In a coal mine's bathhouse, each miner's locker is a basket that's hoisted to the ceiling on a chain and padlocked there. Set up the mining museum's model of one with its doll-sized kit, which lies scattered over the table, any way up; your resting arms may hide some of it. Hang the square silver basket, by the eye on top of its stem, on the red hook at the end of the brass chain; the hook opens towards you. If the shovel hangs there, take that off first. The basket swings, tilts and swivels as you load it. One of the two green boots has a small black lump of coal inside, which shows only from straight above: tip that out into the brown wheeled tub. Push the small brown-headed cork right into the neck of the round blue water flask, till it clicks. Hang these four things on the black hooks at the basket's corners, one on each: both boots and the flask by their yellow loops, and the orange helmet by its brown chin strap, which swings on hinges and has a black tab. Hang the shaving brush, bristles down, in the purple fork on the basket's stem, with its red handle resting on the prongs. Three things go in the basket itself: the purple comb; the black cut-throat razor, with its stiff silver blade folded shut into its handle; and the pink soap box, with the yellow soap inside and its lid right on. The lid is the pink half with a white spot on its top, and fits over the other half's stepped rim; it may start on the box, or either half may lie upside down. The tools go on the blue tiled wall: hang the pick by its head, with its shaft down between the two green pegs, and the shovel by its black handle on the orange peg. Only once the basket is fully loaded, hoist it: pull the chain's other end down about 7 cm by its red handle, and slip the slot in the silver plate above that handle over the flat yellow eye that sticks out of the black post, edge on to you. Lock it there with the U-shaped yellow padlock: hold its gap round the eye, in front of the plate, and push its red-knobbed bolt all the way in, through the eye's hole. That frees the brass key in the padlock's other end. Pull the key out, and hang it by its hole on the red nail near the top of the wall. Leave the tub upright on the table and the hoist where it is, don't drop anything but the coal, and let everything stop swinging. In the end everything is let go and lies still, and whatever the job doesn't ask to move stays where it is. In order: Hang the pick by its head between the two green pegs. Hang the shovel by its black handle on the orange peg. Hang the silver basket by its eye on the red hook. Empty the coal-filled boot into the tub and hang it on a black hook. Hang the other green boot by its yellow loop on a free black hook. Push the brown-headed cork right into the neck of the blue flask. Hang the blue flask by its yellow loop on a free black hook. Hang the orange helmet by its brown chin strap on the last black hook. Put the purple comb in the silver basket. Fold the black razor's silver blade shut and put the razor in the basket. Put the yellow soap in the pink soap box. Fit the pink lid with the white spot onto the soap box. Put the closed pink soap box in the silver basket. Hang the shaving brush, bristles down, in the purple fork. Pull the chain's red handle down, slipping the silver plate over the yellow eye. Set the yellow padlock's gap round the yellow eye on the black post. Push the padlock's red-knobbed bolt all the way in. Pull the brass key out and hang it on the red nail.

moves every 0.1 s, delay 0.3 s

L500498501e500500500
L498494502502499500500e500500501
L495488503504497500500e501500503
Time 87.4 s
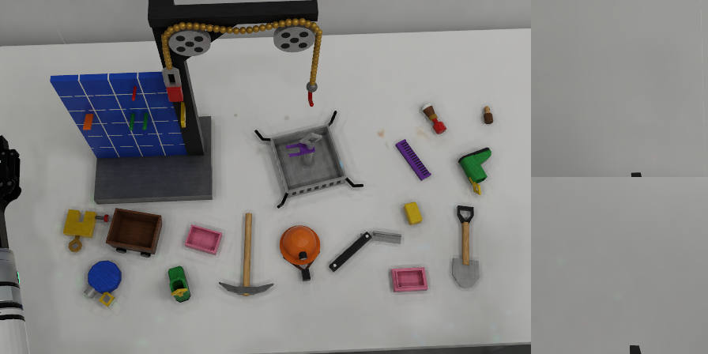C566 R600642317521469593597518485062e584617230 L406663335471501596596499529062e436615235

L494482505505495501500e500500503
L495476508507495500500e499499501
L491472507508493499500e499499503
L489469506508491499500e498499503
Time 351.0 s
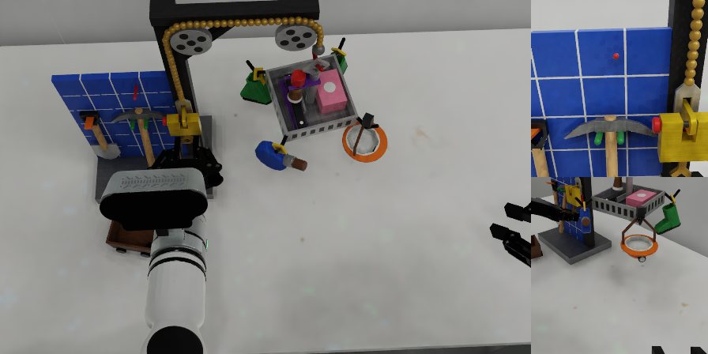C566 R565663310438559552564501577026e617563273 L471672340495545589600500505016e433612244

L499500500
L499500497
L499498495
L500496493
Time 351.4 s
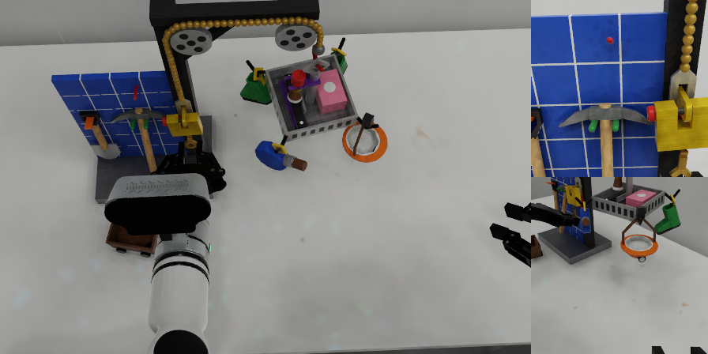C566 R565663310438559552564501577026e617563273 L472673340496545589600499505016e434612245

L499497495
L500499498e497497505
Le498497506
L500498502
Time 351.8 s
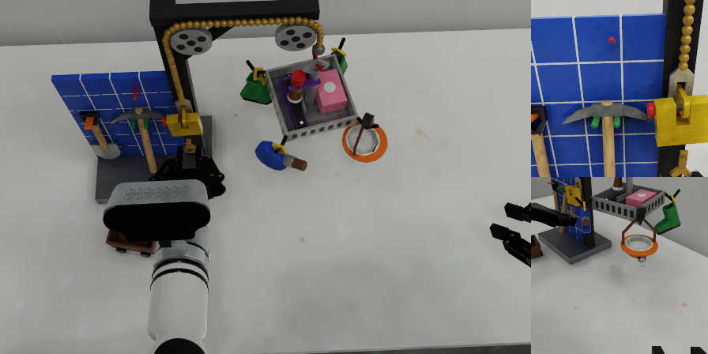C566 R565663310438559552564501577026e617563273 L472673338496545589600499505016e433612244

hold
hold
hold
hold
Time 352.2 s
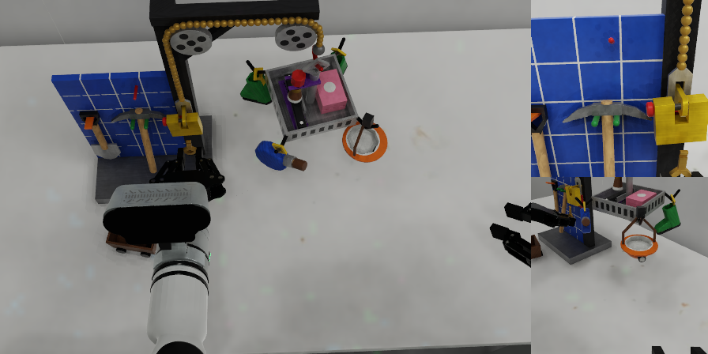C566 R565663310438559552564501577026e617563273 L472672337496545589600500505016e433611245

L500494492500499497490
L499489485501497493490
L495486486504491480490
L492485491506485468490
L490485495506484463490
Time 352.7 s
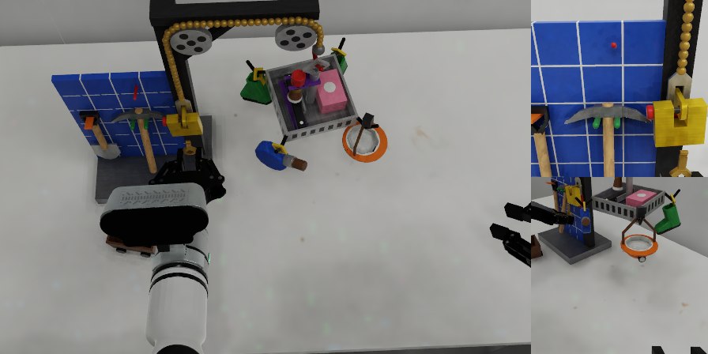C566 R565663310438559552564501577026e617563273 L472670336496544590600496506016e432611244

L492486497506485462490e494501485
L492486498507486462490e495500488
L493486499507487462490
L493487499507488462490
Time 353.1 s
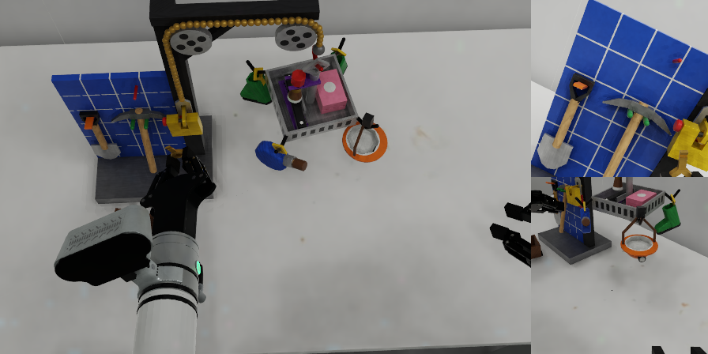C566 R565663310438559552564501577026e617563273 L470664333497537593584450522016e429612236

L493487500507489462490
L494488500507490462490
L494488501507491461490
L494488501507492461490e498499502
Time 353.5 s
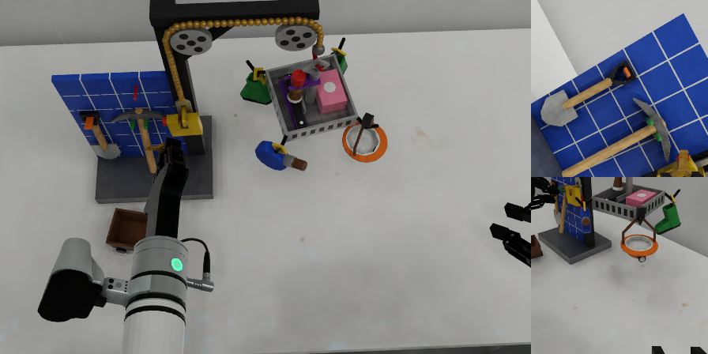C566 R565663310438559552564501577026e617563273 L467658332498526596536410525016e428613231

L494487502507493461490e498499505
L494486504508494461490
L494487504508495461490
L494487504508496461490
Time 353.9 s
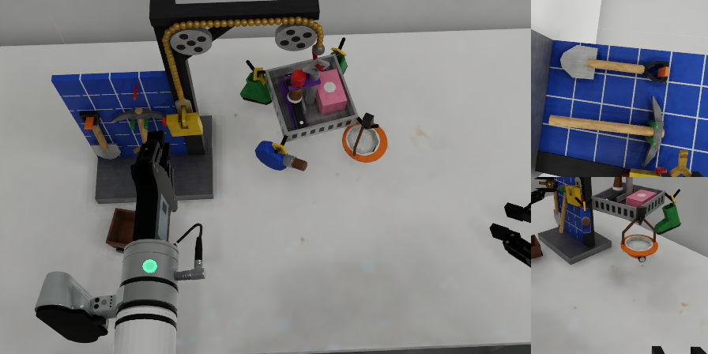C566 R565663310438559552564501577026e617563273 L465652333497515599468406513016e428613229

L494486505508497461490
L494487506509499461490e501499512
L494487506509500461490e502499514
L495486506509501462490
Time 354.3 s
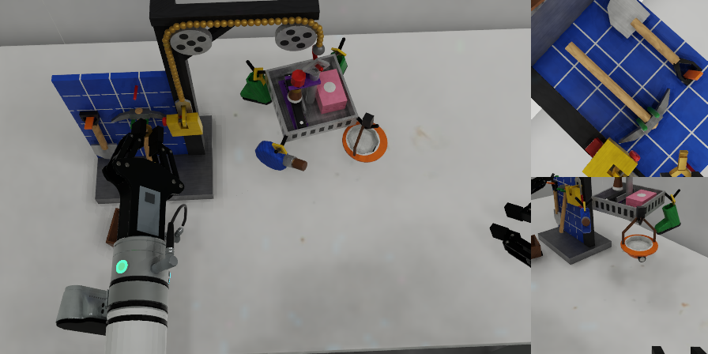C566 R565663310438559552564501577026e617563273 L462647334496505600424435500016e428613230

L495486505509502461490
L498492503505501478490
L501497501502500496490
hold
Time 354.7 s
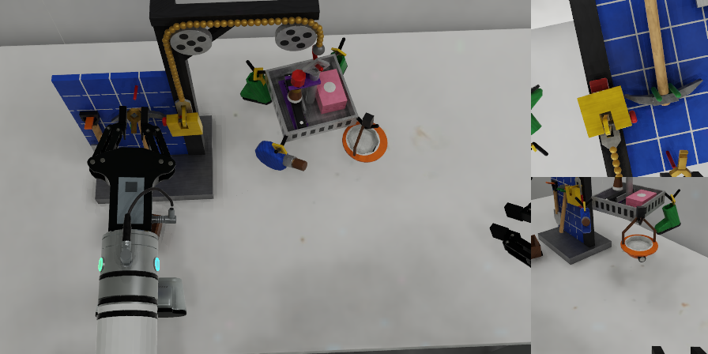C566 R565663310438559552564501577026e617563273 L459641336495491599400499495016e429612234

hold
hold
hold
L500501503
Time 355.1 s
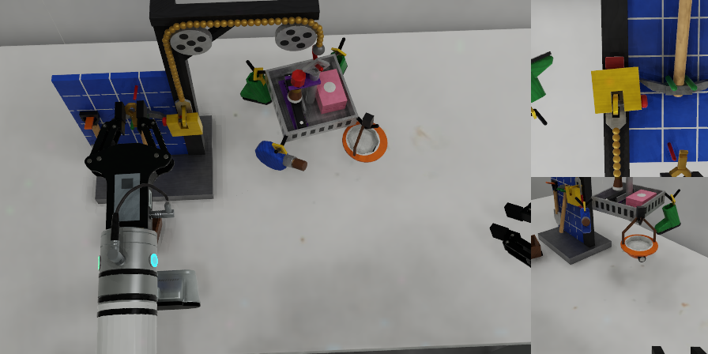C566 R565663310438559552564501577026e617563273 L459641337495490599400502495016e430613235

L500502505
L500502505500501500490
L501503505
L499503507501501501490
L499503506
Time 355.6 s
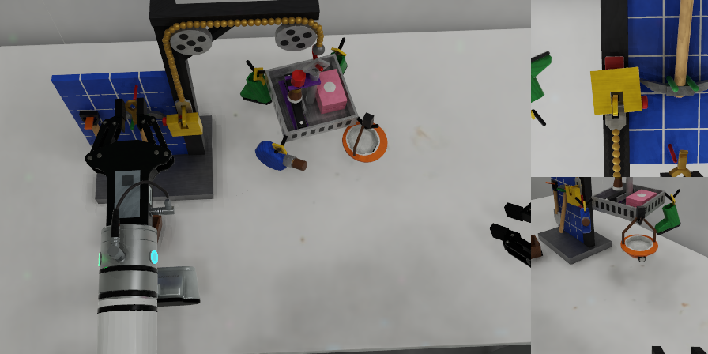C566 R565663310438559552564501577026e617563273 L459641338495489599400502495016e430613236

L501501503
hold
hold
hold
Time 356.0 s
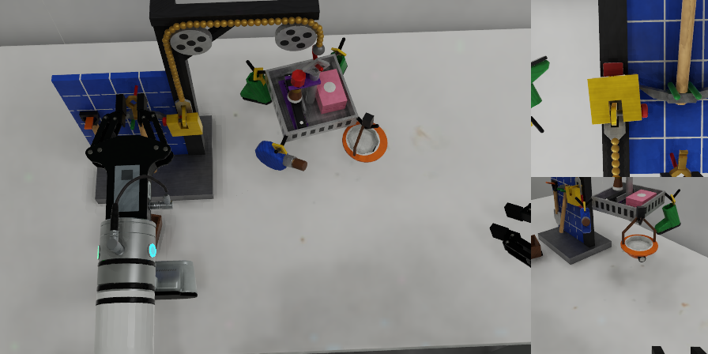C566 R565663310438559552564501577026e617563273 L459642340496489599400502496016e431613238

hold
L499500502
L499501504
L500502506
L500503507
L500502505
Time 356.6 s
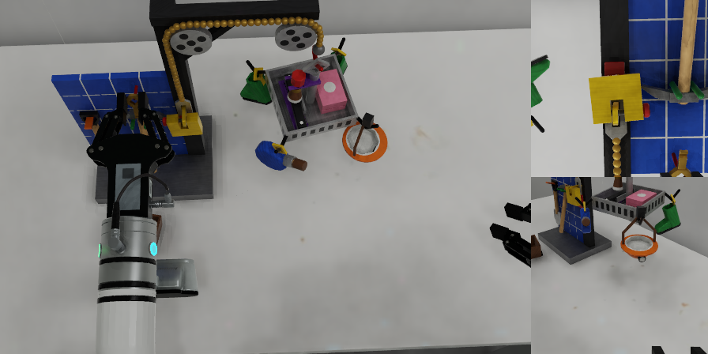C566 R565663310438559552564501577026e617563273 L459642340496488599400501496016e432613238

L500502504
L501503505
L500503503
L501502501
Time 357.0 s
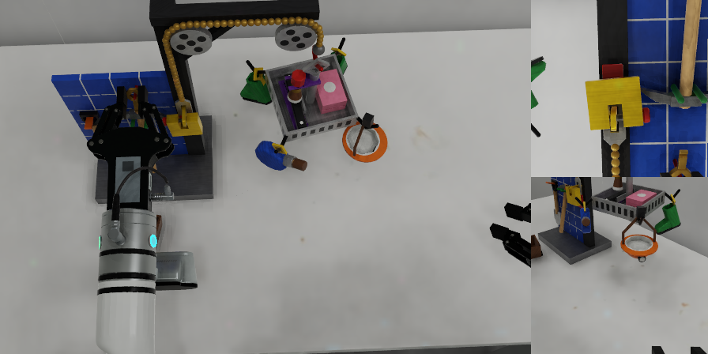C566 R565663310438559552564501577026e617563273 L459642343496488599400501496016e432613240

hold
hold
hold
hold
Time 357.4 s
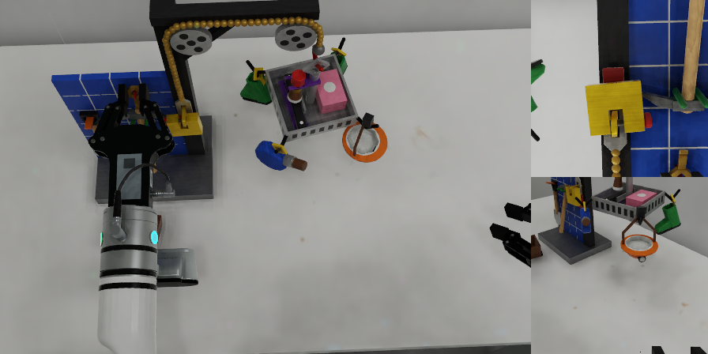C566 R565663310438559552564501577026e617563273 L459643344496488599400501496016e433613240

L499501500500500499514
L500501500500500499508
L500500500500500500506
hold
hold
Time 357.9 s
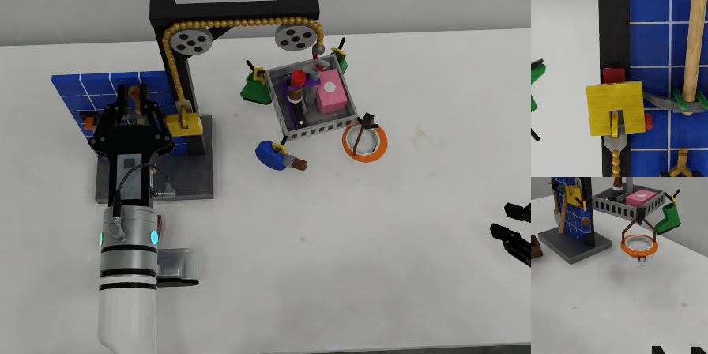C566 R565663310438559552564501577026e617563273 L459643344496488599400502496024e433613240

hold
L500501490
L500502481
L499503475
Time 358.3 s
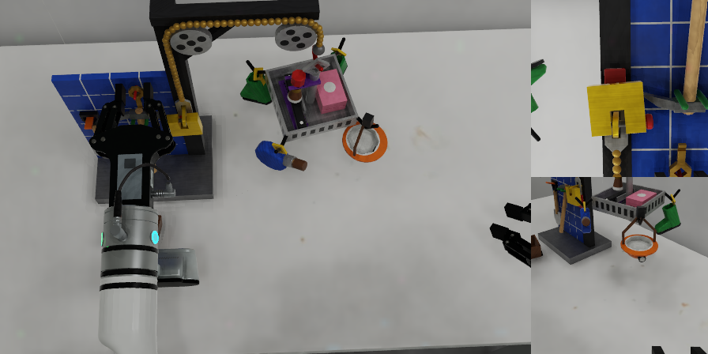C566 R565663310438559552564501577026e617563273 L459643344496488599400502496024e433613240

L498503475
L498503484
L499502486
L500501485
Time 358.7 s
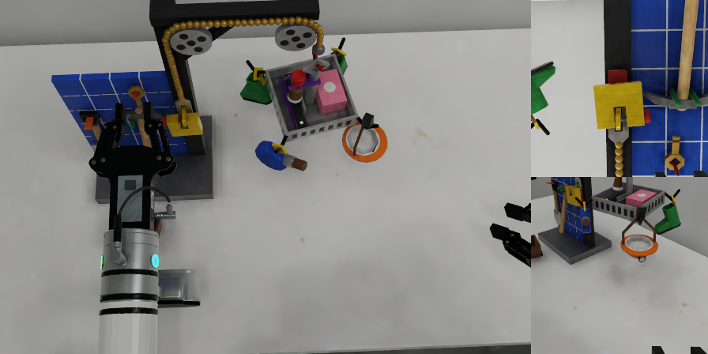C566 R565663310438559552564501577026e617563273 L460644336496488599400502497024e432613236

L500502485e498500497
L499501490e498499500
L498500493
L499500493
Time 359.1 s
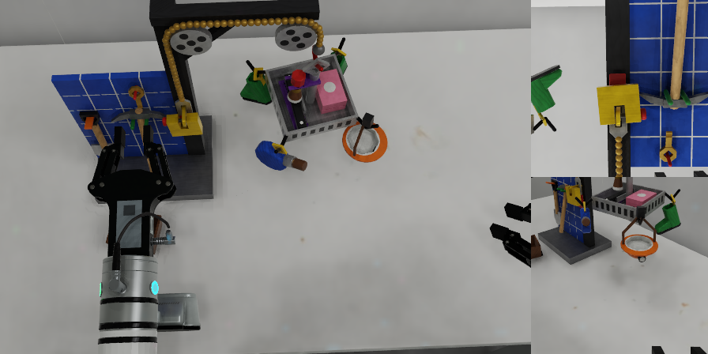C566 R565663310438559552564501577026e617563273 L460645330496488599400502497024e432614232

L500501492
L500501492
L500501492
L500500492
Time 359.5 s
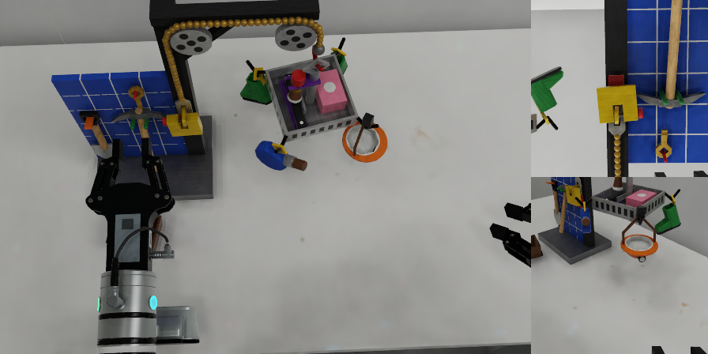C566 R565663310438559552564501577026e617563273 L460645327496488599400502496024e431614232

L500500495
L500500498
hold
hold
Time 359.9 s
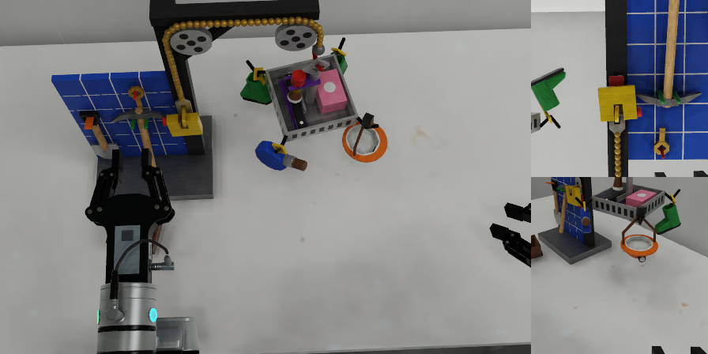C566 R565663310438559552564501577026e617563273 L460645324496488599400502496024e431614230

hold
hold
hold
hold
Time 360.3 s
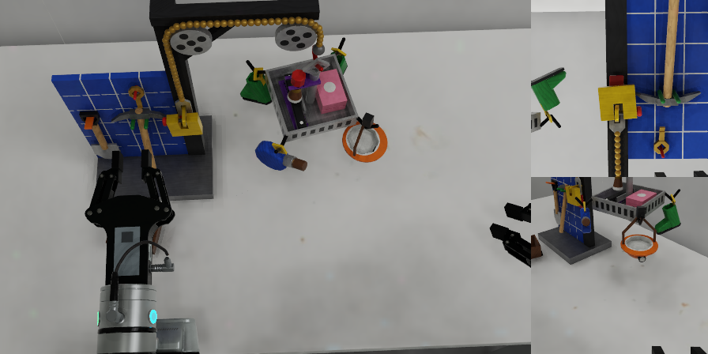C566 R565663310438559552564501577026e617563273 L460645324496488599400502496024e431614230

hold
hold
hold
hold
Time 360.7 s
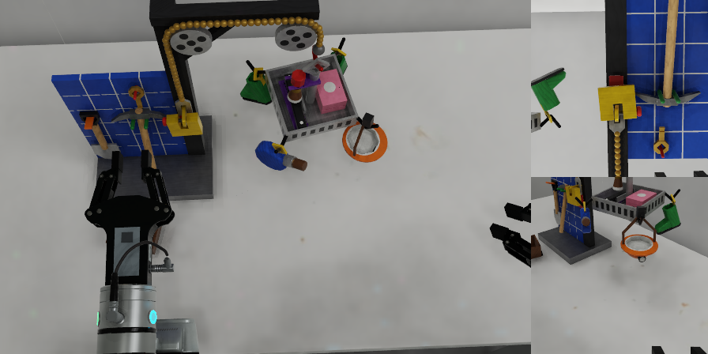C566 R565663310438559552564501577026e617563273 L460645324496488599400502496024e431614230

hold
hold
hold
hold
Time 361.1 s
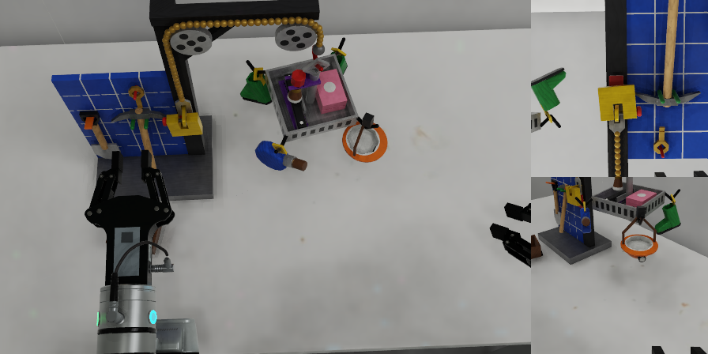C566 R565663310438559552564501577026e617563273 L460645324496488599400502496024e431614230

done
